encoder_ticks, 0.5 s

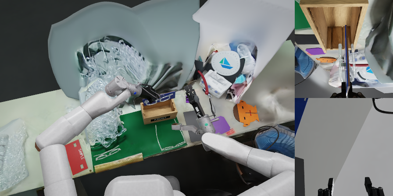R joints 80 70 -120 -114 -32 52 -40, 499 -217 330, 87 35 34, -48 44 76, 58. L joints -87 19 92 -65 119 -31 41, 533 -88 209, 12 -72 -69, 99 16 0, 3. Camera 73 -12 1133, 44 -2 -90, -6 -100 -1
2961,2840,687,756,1684,2639,1590,58,1055,2265,3091,1308,3399,1696,2513,3

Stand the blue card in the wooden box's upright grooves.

2957,2843,691,755,1680,2637,1593,58,1063,2264,3097,1311,3402,1701,2513,0
